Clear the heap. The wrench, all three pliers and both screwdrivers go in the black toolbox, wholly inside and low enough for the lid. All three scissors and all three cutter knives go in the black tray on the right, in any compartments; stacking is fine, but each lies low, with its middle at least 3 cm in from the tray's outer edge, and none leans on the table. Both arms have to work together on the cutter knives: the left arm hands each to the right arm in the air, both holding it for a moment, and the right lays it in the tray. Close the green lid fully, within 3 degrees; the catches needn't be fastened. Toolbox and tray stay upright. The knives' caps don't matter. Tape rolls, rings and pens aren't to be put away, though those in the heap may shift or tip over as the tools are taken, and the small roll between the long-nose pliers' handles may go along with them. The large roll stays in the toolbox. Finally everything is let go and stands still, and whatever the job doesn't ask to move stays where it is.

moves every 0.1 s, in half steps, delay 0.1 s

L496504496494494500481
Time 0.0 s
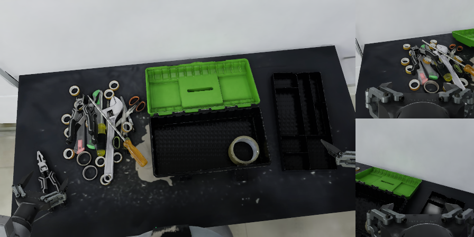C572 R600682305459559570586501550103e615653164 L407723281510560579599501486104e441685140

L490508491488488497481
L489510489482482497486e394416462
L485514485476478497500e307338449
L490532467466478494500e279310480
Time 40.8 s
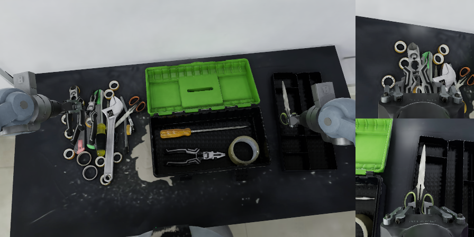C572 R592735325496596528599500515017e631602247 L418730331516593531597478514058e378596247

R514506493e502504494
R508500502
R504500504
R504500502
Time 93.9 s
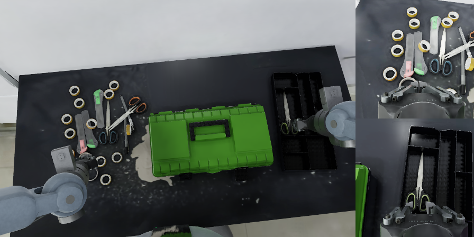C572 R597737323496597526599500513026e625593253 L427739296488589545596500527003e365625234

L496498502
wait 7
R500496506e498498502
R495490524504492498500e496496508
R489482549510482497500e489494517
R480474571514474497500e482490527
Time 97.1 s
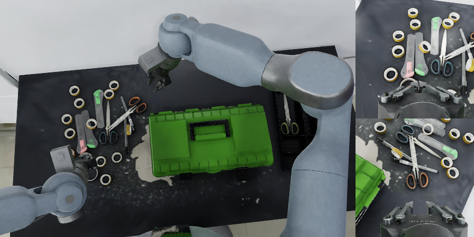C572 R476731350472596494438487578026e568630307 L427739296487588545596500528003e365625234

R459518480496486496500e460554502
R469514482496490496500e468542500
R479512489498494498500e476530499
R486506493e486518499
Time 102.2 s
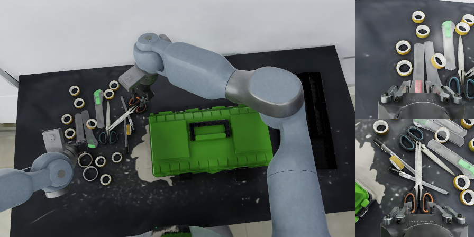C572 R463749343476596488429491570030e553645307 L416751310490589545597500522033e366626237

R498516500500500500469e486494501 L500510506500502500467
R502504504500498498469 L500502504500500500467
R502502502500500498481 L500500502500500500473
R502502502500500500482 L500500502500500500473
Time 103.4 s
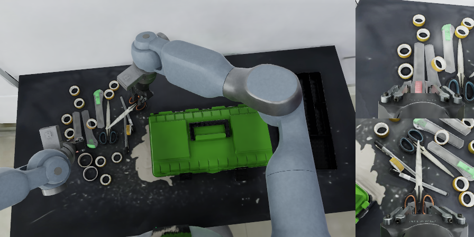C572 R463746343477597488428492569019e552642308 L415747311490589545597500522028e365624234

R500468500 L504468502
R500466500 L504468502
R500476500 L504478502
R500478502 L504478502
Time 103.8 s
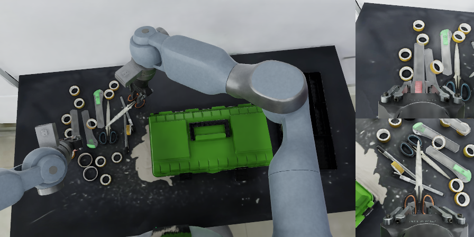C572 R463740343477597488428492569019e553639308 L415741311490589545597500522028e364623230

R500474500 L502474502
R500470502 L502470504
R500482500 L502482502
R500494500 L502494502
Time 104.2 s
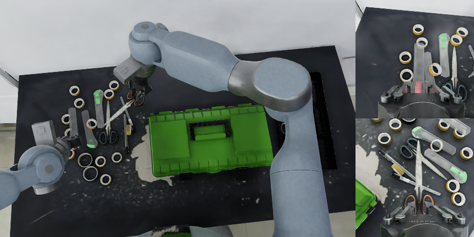C572 R463736343477597488428492569019e554637308 L415737311490589545597500522028e363622227

hold
hold
R502496500e504496500
R506494502500502502490e508490500
R512494505500506502490e516480501
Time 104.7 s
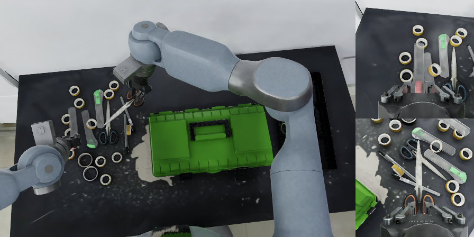C572 R463735343477596487429492570019e555636308 L415736311490589545597500522028e363622227

R518492507500510504490e520472501
R522488509500512504490e526464499
R531488514500516504490e530458498
R537486516500520506490e534450496
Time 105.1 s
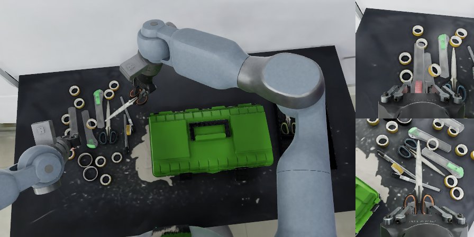C572 R466734345472595488435490575019e559630308 L415736311490589545597500522028e363622227

R551486519500524506490e540446492
R561486521498530504490e543442488
R571486524498534504490e545438484
R580484531498540504490e547436481
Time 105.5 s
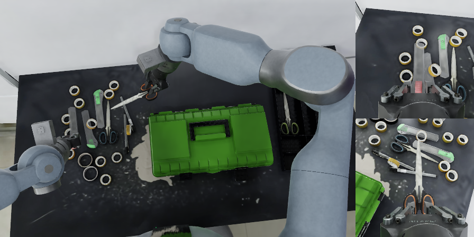C572 R476731349466594493452489587019e567619306 L415736311490589545598500522028e363622227

R596484533498546504490e551434475
R608486536500550504490e554434469
R624486535498554502490e554436465
R636488532498560502490e554438461
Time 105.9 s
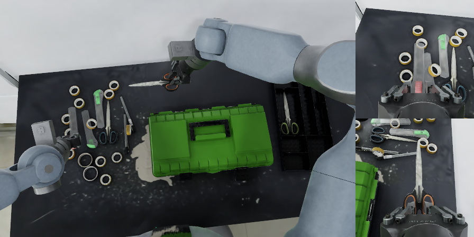C572 R496727357461592505487489599019e577606301 L415736311490589545598500522028e363622227

R647488528498564500490e557442455
R659492515496566498490e555446453
R664494505496566500490e553450449
R669498489494568498490e553456447
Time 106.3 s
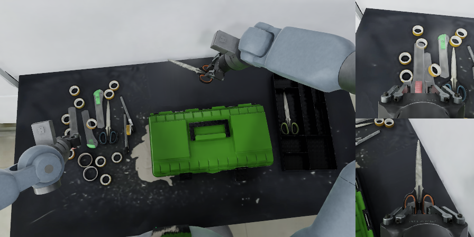C572 R527725363467592521535491593018e589595292 L415736311490589545597500522028e363622227

R668504473494568498490e551462445
R661506457492566498490e549466445
R654512438488564497490e547474447
R638514428488562497490e543478448
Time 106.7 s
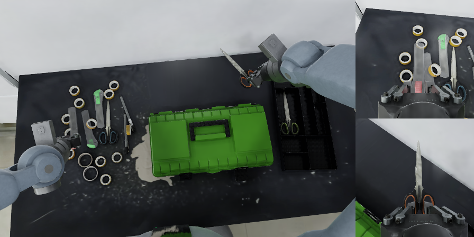C572 R562726357481594530576495564018e599587281 L415736311490589545598500522028e363622227

R623518417486558497490e539482450
R603520408486552499490e535486454
R585520409486546499490e532490458
R567520412486540501490e528494464
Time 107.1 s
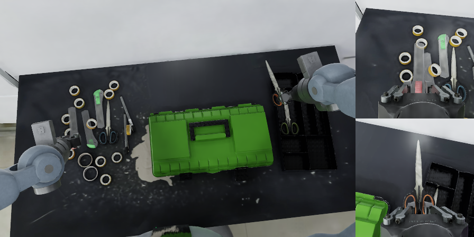C572 R589730338496597524597498524018e607584271 L415736311490589545598500522028e363622227

R548516421486532501490e522496469
R536514434488526499490e517498475
R523510451492518502490e513498481
R512506469496510502490e509498488
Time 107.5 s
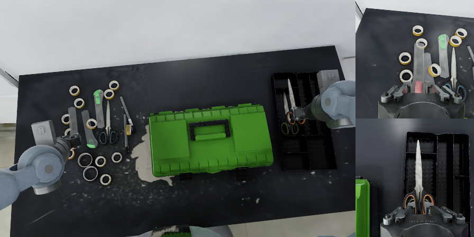C572 R597733326499598517600500506018e611583266 L415736311490589545598500522028e363622227

R503502486e504500494
hold
hold
hold
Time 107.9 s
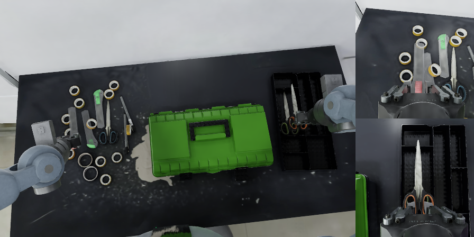C572 R598734323499599516600500503018e611583265 L415736311490589545598500522028e363622227

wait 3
R500512500
R500524500
R502530498
R504522500
R504524502
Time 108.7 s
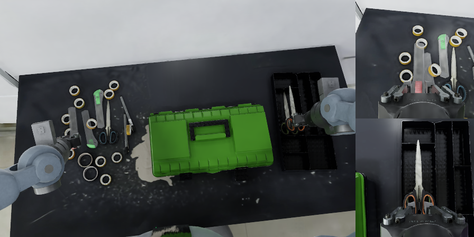C572 R597738323499599516600501502018e612587267 L415736311490589545598500522028e363622227

R504528504e495516522
R504530500e495518522
R502528500
R502520502
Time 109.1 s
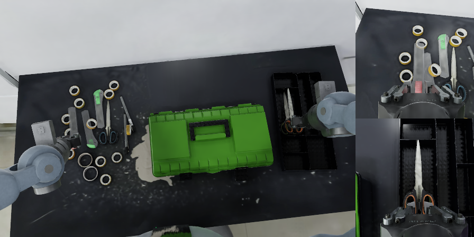C572 R597743323499599516600500502018e612589270 L415736311490589545598500522028e363622227

R502522502
R502526502
R504522500
R504510502500500500514
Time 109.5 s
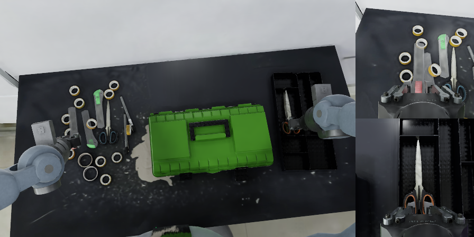C572 R597748323499599516600500502018e612593272 L415736311490589545598500522028e363622227

R502502504500500500510
R502500502500500500508
hold
hold
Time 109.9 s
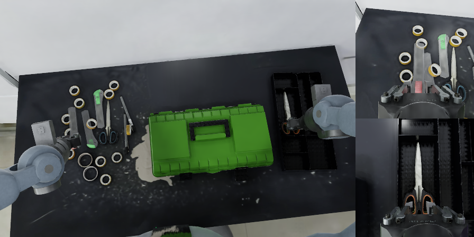C572 R598748323499599516600500502027e612593273 L415736311490589545598500522028e363622227

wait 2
R500490500
R500478500
R498480500
R498480498
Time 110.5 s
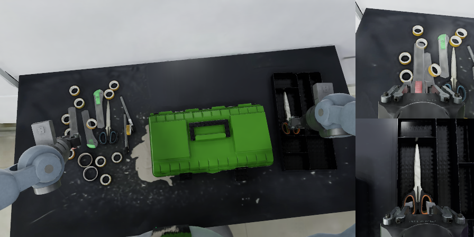C572 R598746324499599516600500502027e612592271 L415736311490589545598500522028e363622227

R496474496
R496470500
R496470500
R496472500500500500519
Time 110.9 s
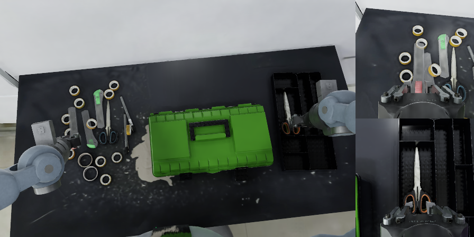C572 R598741323499599516600500502027e612588269 L415736311490589545598500522028e363622227

R496472500500498500519
R498482498500498500512
R498494498
R498500496
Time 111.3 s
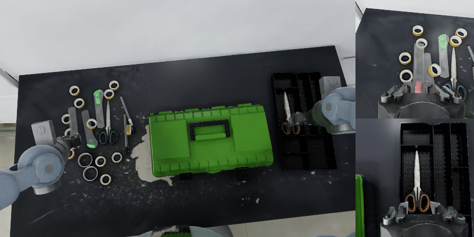C572 R598737324499599517600500502045e611585266 L415736311490589545598500522028e363622227

hold
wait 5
L504500506502502500490e502500504
L511498527504508500490e503496514
L519494553508518500490e508494531
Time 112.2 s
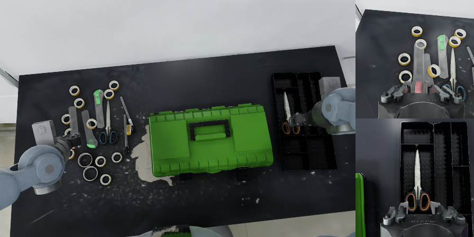C572 R598737323499599516600500503045e611585266 L416736312491588546598499520028e364622229

L528490582512526503490e514490545
L541490596514532503490e521490561
L556488609516538501490e526488572
L572490610514544503490e534490578
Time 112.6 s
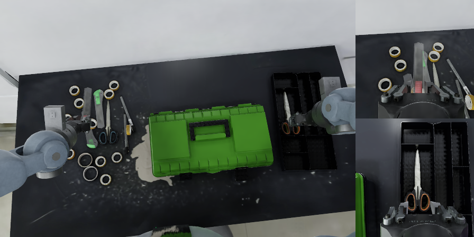C572 R598737323499599516600500503045e611585266 L426734330502583555600499498028e367620239

L590490609512550505490e543492587
L606492602510554503490e551494591
L617496589508556504490e559498589
L624500573504556506490e567504590
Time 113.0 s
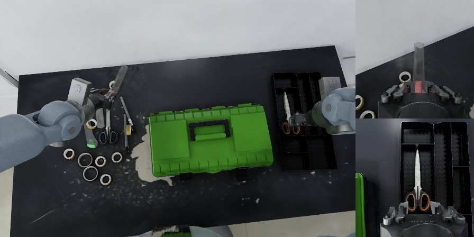C572 R598737323499599516600500503045e611585266 L449732350524579557591502459028e377619257

L631504555500556506490e573506586
L628508541500556506490e578510580
L623512525496552508490e582512573
L611516512493546510490e582514567
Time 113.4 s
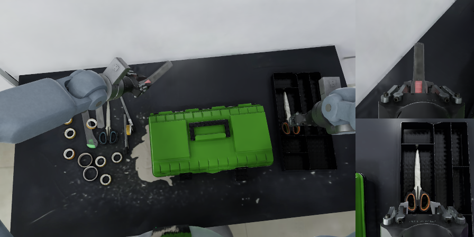C572 R598737323499599516600500503045e611585266 L479733358543581541564505423028e393620275

L604512504493542510490e583516557
L590514495491538510490e577518548
L579512492491532510490e572518540
L563510491492526508490e562516530
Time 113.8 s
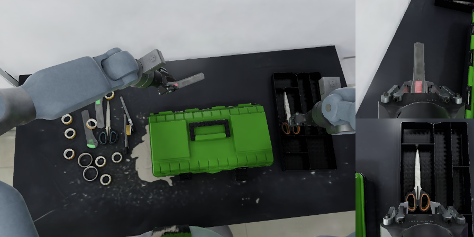C572 R598737323499599516600500503045e611585266 L502736356547586521535503407028e409623286

L549506491494520506490e551512523
L532504496496512506490e535508514
L518502499498506504490e522506507
L504500502e508502502
